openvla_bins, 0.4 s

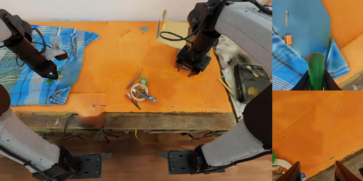R 198 -78 511, -2 44 90, 80 55 -25, 42. L -356 -64 545, 5 45 89, 80 52 -30, 16. Camera 567, 2 -41 -91

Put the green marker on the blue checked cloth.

84 123 135 127 127 126 101 82 128 132 131 121 121 0
